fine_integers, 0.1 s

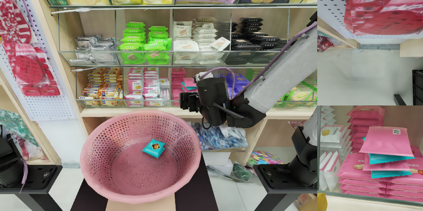R 262 -143 122, 98 11 -18, 12 -99 3, 79. L 271 571 307, 48 1 -88, 1 -100 -1, 94. Camera -246 -7 415, 83 0 -56, 0 -100 -1
26164,-14308,12208,-23714,-1784,-19744,7899,27095,57080,30721,-30347,-131,-7669,9440

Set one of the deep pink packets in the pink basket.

28238,-14990,13167,-23816,-193,-20517,7814,27095,57069,30726,-30350,-126,-7673,9440
